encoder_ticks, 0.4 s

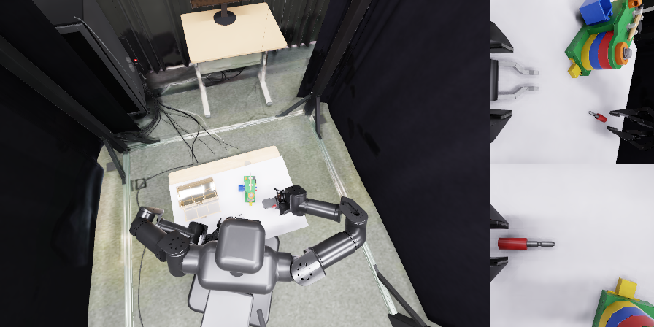R joints -90 -60 124 -130 -17 40 45, 313 -206 60, -5 13 -99, 93 37 0, 27. L joints -48 60 -130 -136 43 -3 52, 189 47 47, 60 -58 -55, -70 -71 -1, 61. Camera 66 -6 1294, 38 2 -92, 8 -100 2
1021,1364,3464,570,1857,2504,2558,27,1497,2725,572,498,2538,2009,2639,61

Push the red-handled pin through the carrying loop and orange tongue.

1035,1375,3463,579,1855,2506,2545,28,1504,2717,575,517,2536,1997,2636,60
